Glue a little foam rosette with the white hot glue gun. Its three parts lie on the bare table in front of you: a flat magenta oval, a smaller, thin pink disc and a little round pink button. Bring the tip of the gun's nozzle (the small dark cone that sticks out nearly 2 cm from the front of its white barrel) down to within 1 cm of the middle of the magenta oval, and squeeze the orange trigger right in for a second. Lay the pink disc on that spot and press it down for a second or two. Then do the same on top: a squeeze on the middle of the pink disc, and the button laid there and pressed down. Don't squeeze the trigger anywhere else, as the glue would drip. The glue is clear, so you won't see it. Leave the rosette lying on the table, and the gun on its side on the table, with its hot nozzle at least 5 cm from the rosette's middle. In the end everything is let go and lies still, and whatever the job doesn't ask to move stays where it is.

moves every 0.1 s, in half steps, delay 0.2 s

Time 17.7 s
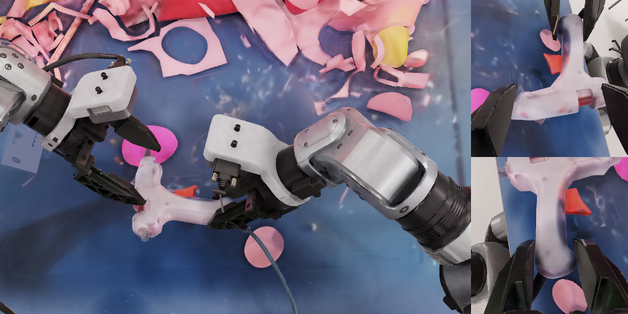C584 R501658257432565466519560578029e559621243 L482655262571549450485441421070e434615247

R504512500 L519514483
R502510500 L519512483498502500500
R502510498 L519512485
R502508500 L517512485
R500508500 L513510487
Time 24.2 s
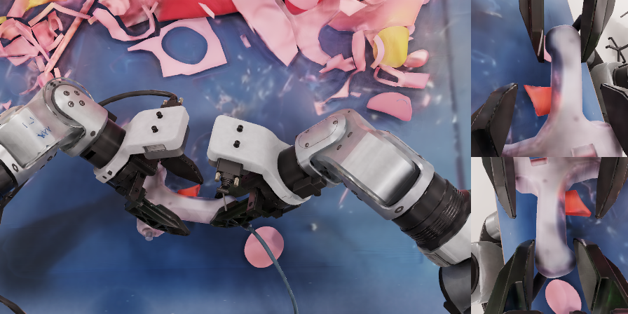C584 R501662258432565467519560578029e559622242 L493663254570548446481440422069e437618248

R498500496 L476478524
R498500496 L485482519
R506494498 L485480517508502501500
R514490499500500500490 L485476517510502503500
R520486501502502500490 L481472519512504505500
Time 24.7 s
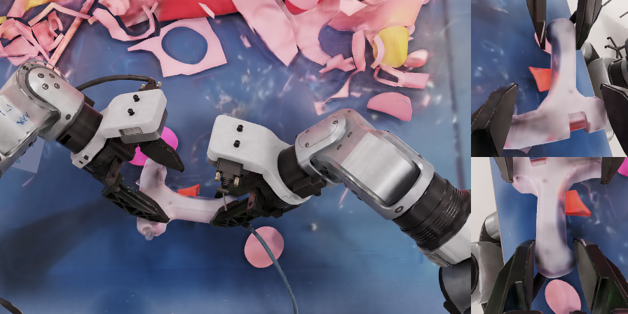C584 R501662258432565467519560578029e559622242 L487660258569548446482440422069e435616248

R520482503 L481470515512504505500
R508484501 L487478511510502505500
R510488501502500506490 L496486506510504505500
R516492503504500506490 L504490502514504507500
R524492506506500504490 L504490502517504509500
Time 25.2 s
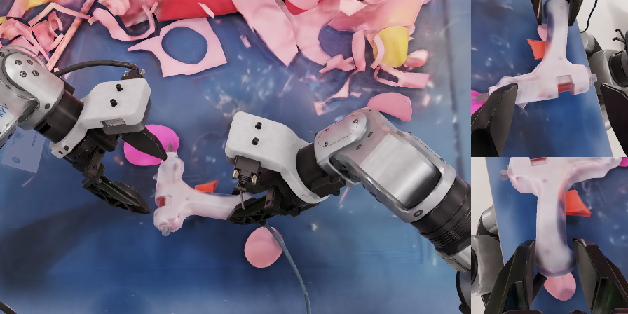C584 R506660259433568469522558578029e562620241 L483656260566554448483443419069e433612248

R526494508508500505490 L504490500517504509500e494470502
R527496510508502505490 L504490500515506509500e498472504
R517494509506500504490 L504492500510504505500
R515494511508500505490 L506494496510504507500
R519496511506502502490 L506492498514504507500
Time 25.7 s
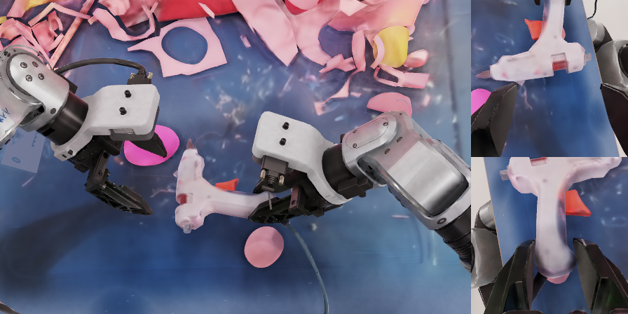C584 R512660259432568471523557579029e566618238 L483655260561564452485451414069e432607248

R527496516508502503490 L506490496515504509500
R529496516508502503490 L506492496515504509500
R529496516508502503490 L508492499515506511500
R519496511506502502490 L506492500512504507500
R517496515506502502490 L506494500514504507500
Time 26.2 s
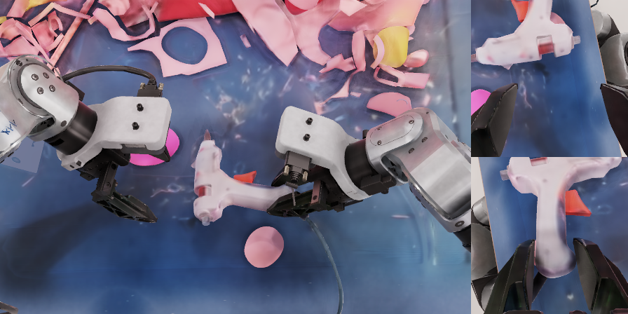C584 R518660261431568475524554580029e569616236 L484655259555571456485456411069e432605248

R521498519506502502490 L508494497514504507500
R526498524508502503490 L510494497517504509500
R529498522508502503490 L510494497517504511500
R529498522508502503490 L512494497517506511500
R521498517506502502490 L510492499512504507500
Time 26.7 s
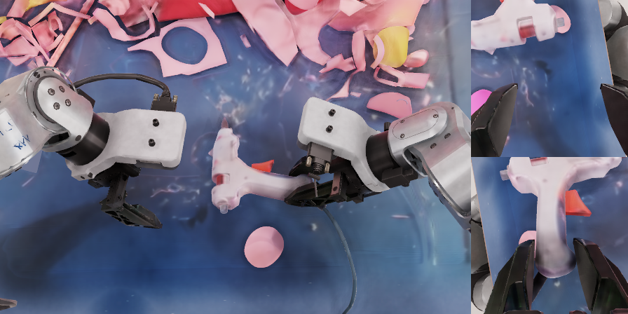C584 R523660264431569478525552582029e570615234 L485655258549578461486463408069e432603248

R519498519506502500490 L512494497512504505500
R521498521506502500490 L514496497514504507500
R526498526508502501490 L518494495516506507500
R526498528508502501490 L518494495515506509500
R526498530510502501490 L516496495515504509500
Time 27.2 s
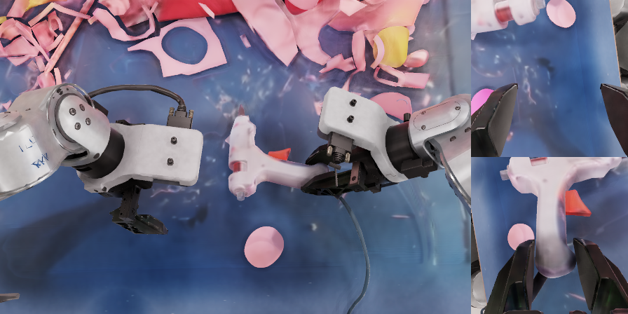C584 R527661268430569481527550582029e570615234 L487655256541585467486470406069e433601249

R519496521508502501490 L512496497512502505500
R513496517 L518498495510502503500
R511496515 L524500494512504503500
R515496519506502502490 L531504490514504507500
R515498517 L531504490514504507500
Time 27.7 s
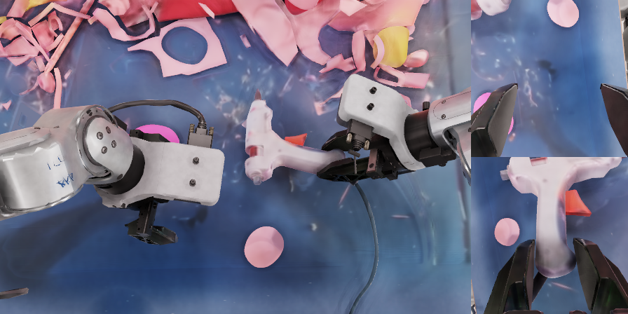C584 R532661272430570485528547584029e570614235 L490656254535590473485477404069e436601251

R513498517506500500490 L531504490512504507500
R513498519 L529504490512502505500
R513496517506500500490 L529504492514502505500e533520514
R507498513 L529504490512502505500
R504498506 L529506492510502505500
